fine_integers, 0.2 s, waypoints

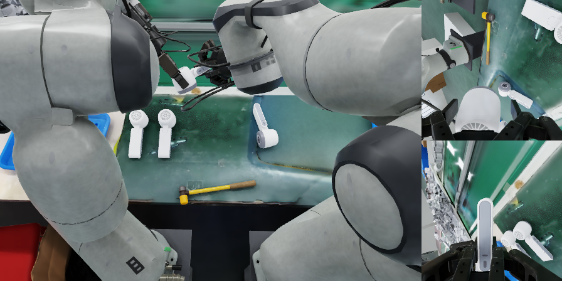R 474 49 259, 38 65 -66, -53 -43 -73, 22. L 420 90 257, -44 -61 -66, 72 20 -67, 85. Camera -99 -5 907, 47 3 -88, 2 -100 -2
47395,4890,25850,-21271,8623,-1505,2164,41999,8987,25732,-14792,-23874,12753,8479

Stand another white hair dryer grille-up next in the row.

47381,4916,25850,-21275,8615,-1491,29,41469,8460,26252,-14884,-24166,12857,8445
